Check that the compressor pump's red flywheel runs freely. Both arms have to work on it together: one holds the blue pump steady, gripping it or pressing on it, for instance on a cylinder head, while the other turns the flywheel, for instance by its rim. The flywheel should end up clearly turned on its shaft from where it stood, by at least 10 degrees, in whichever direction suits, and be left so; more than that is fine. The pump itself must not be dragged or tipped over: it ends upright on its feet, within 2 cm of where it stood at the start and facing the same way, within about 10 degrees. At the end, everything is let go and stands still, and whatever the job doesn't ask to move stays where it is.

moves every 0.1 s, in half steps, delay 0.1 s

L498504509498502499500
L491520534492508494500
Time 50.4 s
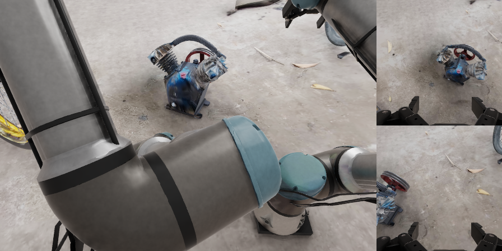C546 R581581429501588548600501497088 L460547403501589546600499499087

L484542572486516488500
L477572616477528478500
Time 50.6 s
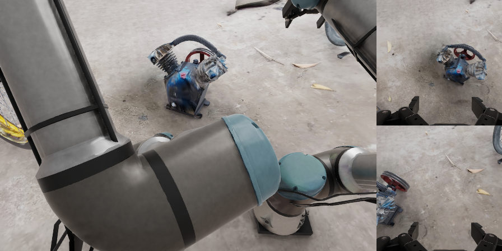C546 R581581429501588548600501497088 L459548405503590544600498497087

L468608656469536468500
L463642687464544459500
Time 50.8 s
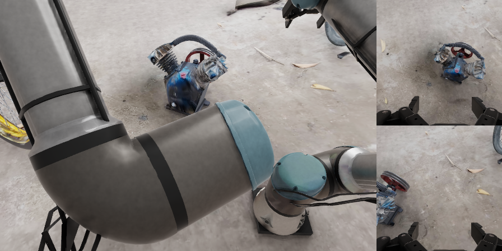C546 R581581429501588548600501497088 L458552413510592539599493491087

L462676706462550451500
L472644661469538459500
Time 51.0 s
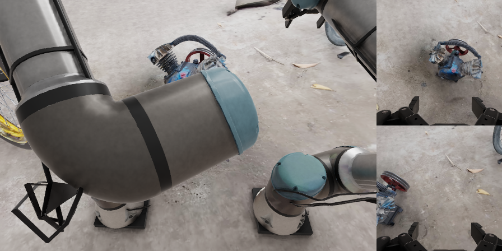C546 R581581429501588548600501497088 L455561424521593530597483483087

L475666660472540454500
L481684656472538448500
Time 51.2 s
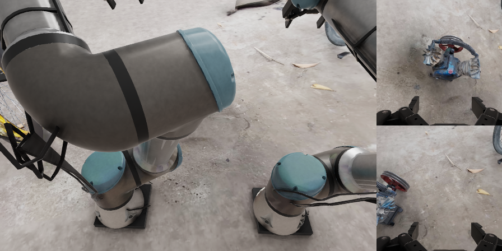C546 R581581429501588548600501497088 L453571435532592521593473476087

L484712660472538442500
L489672622479530452500
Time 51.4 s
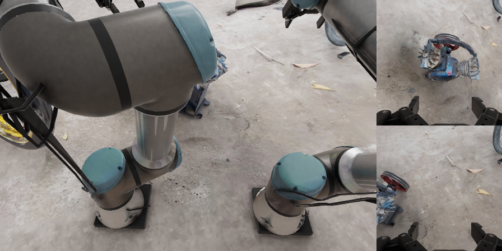C546 R581581429501588548600501497088 L452582444544589513587461470087

L492680613481526449500
L499678599483522451500
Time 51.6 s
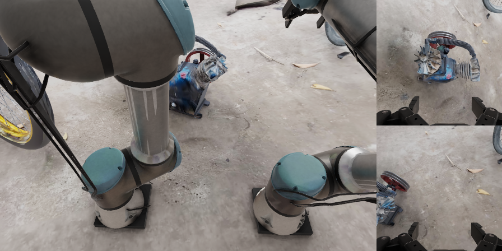C546 R581581429501588548600501497088 L452593452554584505580451467087

L502678589484520453500
L504664574487516456500
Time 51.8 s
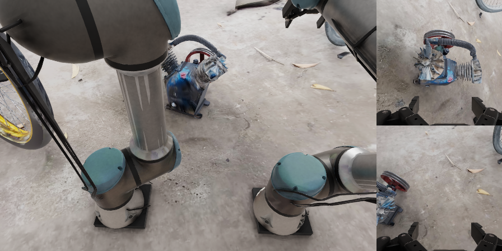C546 R581581429501588548600501497088 L451604458562578500573442465087

L504630555490512466500
L504588534493506477500
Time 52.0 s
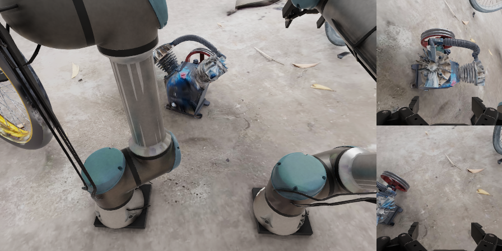C546 R581581429501588548600501497088 L452613463569572495567434465087

L502552520496504487500
L501528510498502492500
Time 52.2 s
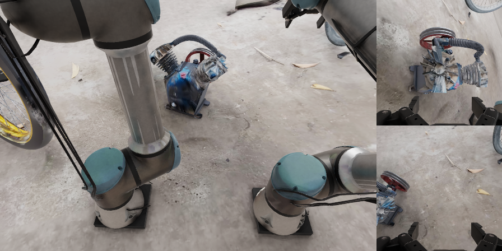C546 R581581429501588548600501497088 L452618464572569494563431465087

L499514504
L501506502
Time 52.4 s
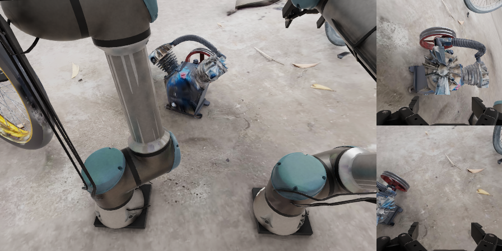C546 R581581429501588548600501497088 L452619465573568493562430465087

hold
hold
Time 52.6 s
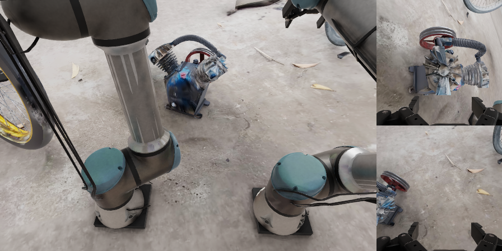C546 R581581429501588548600501497088 L452620465573568493562430465087

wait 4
R497500505500498500500
R486504517496492499500
R471510536493480496500
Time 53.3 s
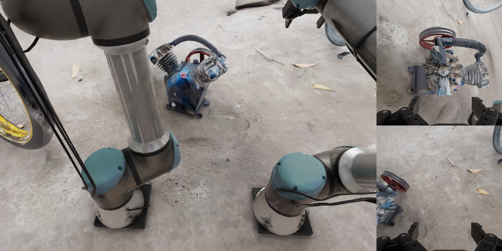C546 R581581429501588548600501497088 L452620465573568493562430465087

R452516561488468495500
R434526587483454493500
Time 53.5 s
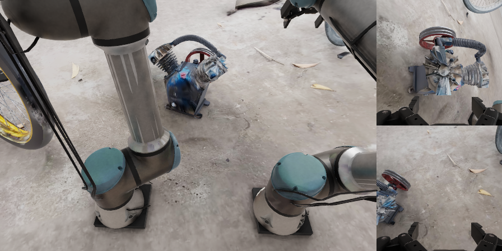C546 R579582431499589546600500502088 L452620465573568493562430465087

R417538611479442494500
R400552633475432495500
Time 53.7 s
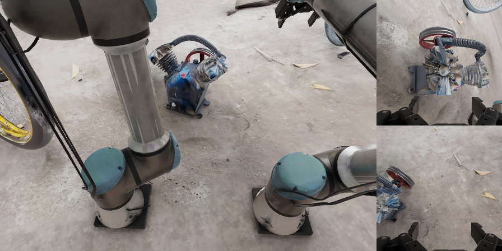C546 R575584437496590543599498512088 L452620465573568493562430465087

R389570651474422497500
R380588664475416499500
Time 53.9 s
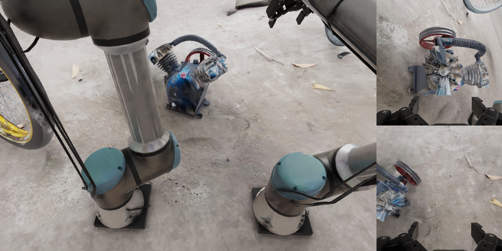C546 R569587445492593537596498526088 L452620465573568493562430465087

R377608673476412503500
R376624676479410506500
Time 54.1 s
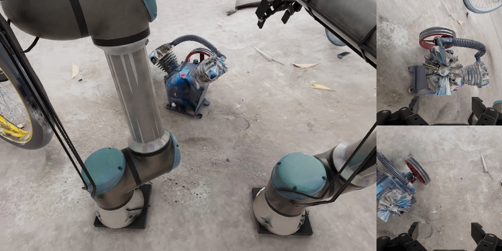C546 R562592455486595529590500543088 L452620465573568493562430465087

R378640675480410510500
R383652667483412513500
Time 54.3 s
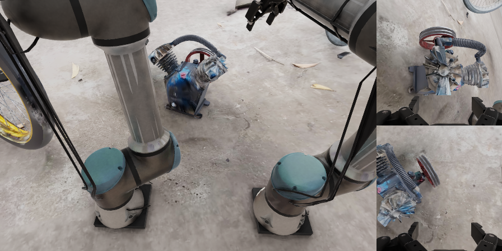C546 R554600466480596521580504559088 L452620465573568493562430465087

R391660656486416517500
R403660642489422520500
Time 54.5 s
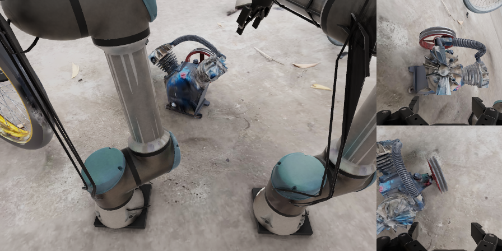C546 R547609476474596513568508573088 L452620465573568493562430465087

R414654624494432521500
R429640603496442520500
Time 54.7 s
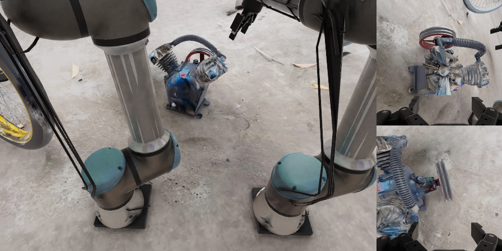C546 R541619484468595506555513583088 L452620465573568493562430465087

R443620582497454518500
R459590558498466513500
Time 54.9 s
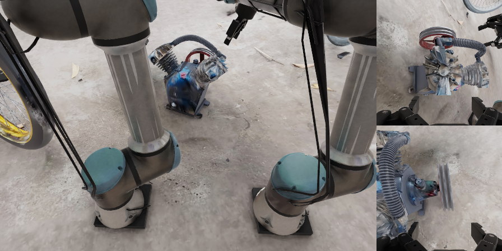C546 R537627490464593502544516588088 L452620465573568493562430465087

R476558537498478509500
R486534523499488504500
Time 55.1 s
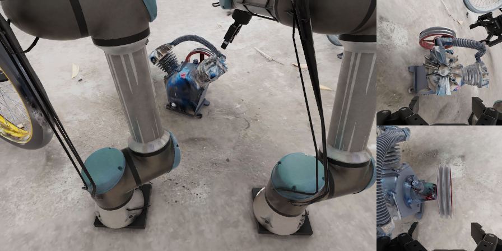C546 R535632493461592499538517591088 L452620465573568493562430465087

R493516512501494502500
R498508507
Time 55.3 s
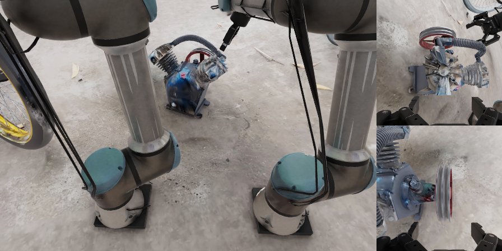C546 R534634494461592498536518592088 L452620465573568493562430465087

R499504504
hold
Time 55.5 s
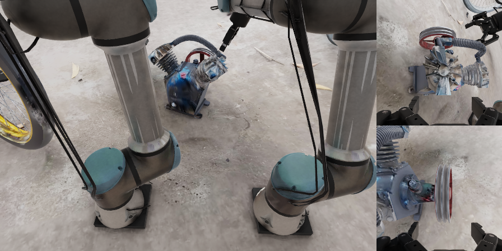C546 R534634494461592498535517592088 L452620465573568493562430465087

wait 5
R496510499500500500492 L504506501
R491522498500500500492 L510512499
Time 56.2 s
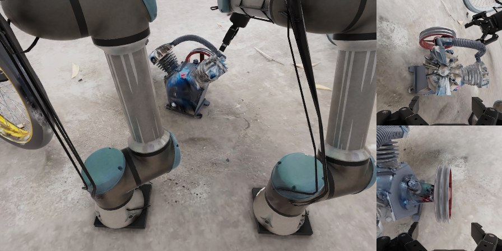C546 R534635495461592498535517592088 L452620465573568493562430465087

R487532498500500500492 L515516500
R482542495 L520520498
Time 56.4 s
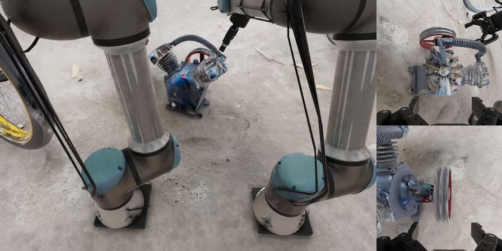C546 R533636495460592498535517592081 L452620465573568493562430465087

R480546496 L522522497
R484536496 L518516499
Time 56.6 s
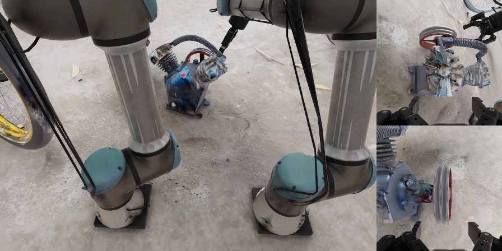C546 R532638495460592498535517592080 L454622465573568493562430465087

R484536496498500501491 L518514499
R486534496498500501491 L516514497
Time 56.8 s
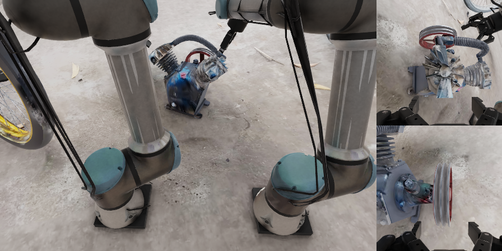C546 R531640495460592498535517592080 L455623465573568493562430465087

R484536496498500501491 L516512497
R484534496 L514512498
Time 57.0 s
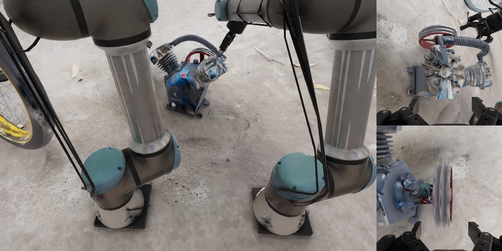C546 R531642495460592498535517592073 L455623465573568493562430465087

R484534496 L514512498
R486530496 L512510498
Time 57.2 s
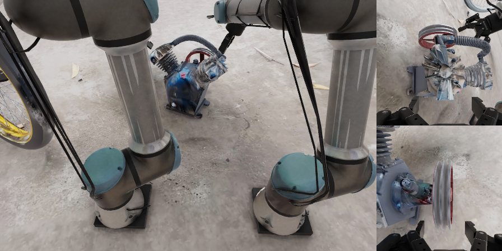C546 R530644495460592498535517592071 L456624465573568493562430465087

R486528496 L512510498
R489526497 L512508498
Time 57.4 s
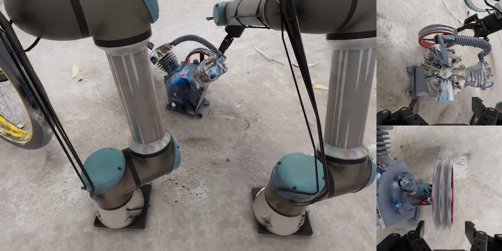C546 R529646495460592498535517592071 L457625465573568493562430465087

R491520497 L510506499
R491520497500500500491 L510506499
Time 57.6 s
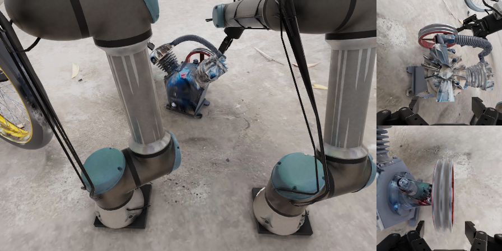C546 R529647495460592498535517592071 L457625465573568493562430465087

R491518497500500500491 L508506498
R493518496500500500491 L508506498
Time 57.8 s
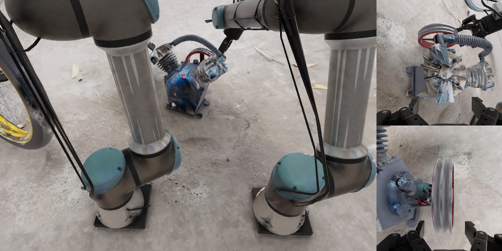C546 R528648495460592498535517592071 L458626465573568493562430465087

R493516496 L508506498
R493516498 L508506500
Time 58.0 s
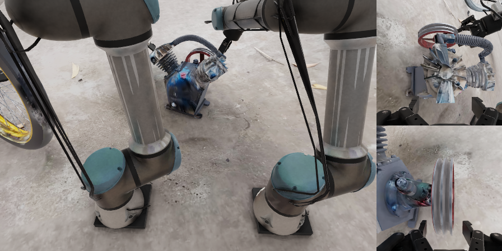C546 R528649495460592498535517592062 L458626465573568493562430465087

R493514498 L508506500
R493514498 L508506500
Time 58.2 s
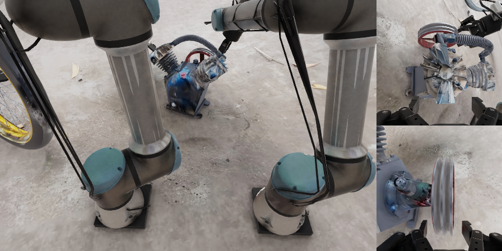C546 R527650495460592498535517592062 L459626465573568493562430465087

R493512498 L508506498
R494512495 L508506498
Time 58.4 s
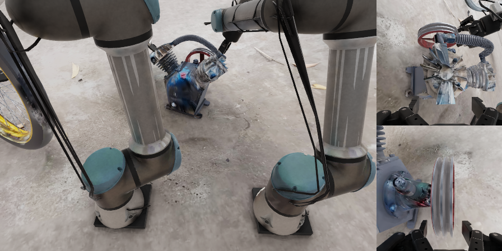C546 R527650495460592498535517592062 L459627465573568493562430465087

R494512495 L506504498
R495512497 L506504498
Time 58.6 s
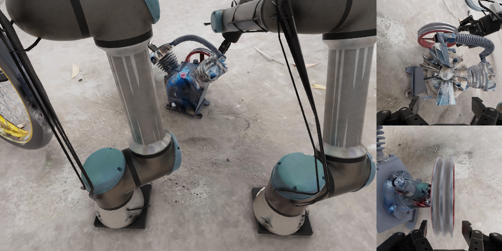C546 R527651495460592498535517592062 L459627464573568493562430465087

R495512497 L506504498
R495510497 L506504498
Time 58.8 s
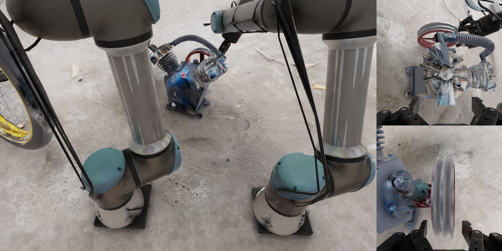C546 R527651495460592498535517592062 L459627464573568493562430465087

R495510497499500498489 L506504498
R495510497499500498489 L506504500
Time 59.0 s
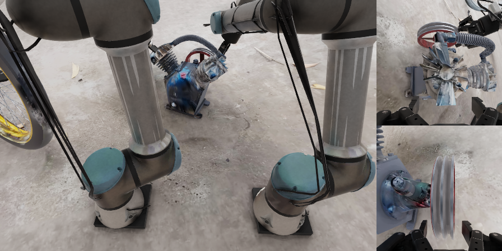C546 R526652495460592498535517592062 L460627464573568493562430465087

R495510497499500498489 L508504500
R495510497 L508504500
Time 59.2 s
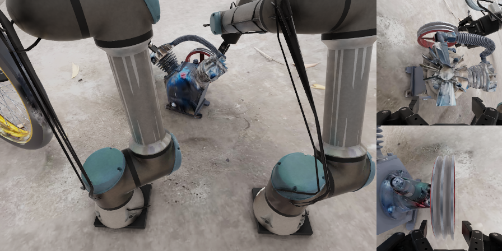C546 R526652495460592498535517592053 L460628464573568493562430465087

R497510497 L508506498
R497508497 L506504498500500500460
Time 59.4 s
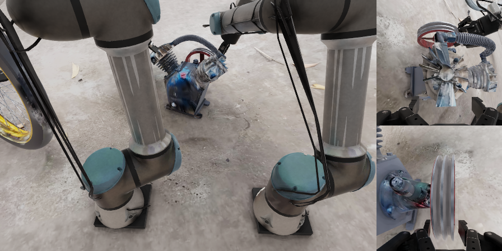C546 R526652495460592498536517592051 L460628464573568493562430465087

R497506497 L506504498500500500460
R497506497 L504502499500500500460
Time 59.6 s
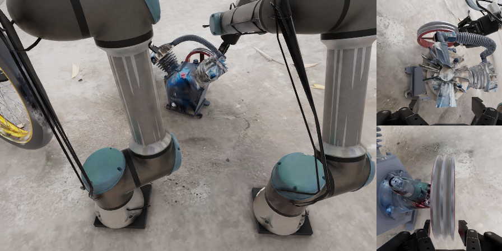C546 R526653495460592498536517592051 L460628464573568493562430465087

R497504497
R499504496 L502500499500500500460
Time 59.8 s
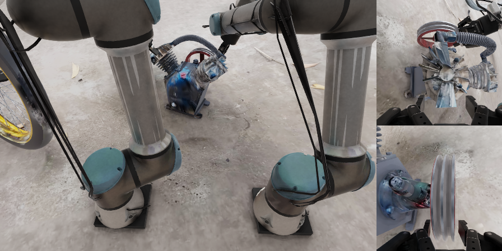C546 R526653494460592498536517592051 L461628464573568493562430465056

L502500499500498500464
L502500499500498500472
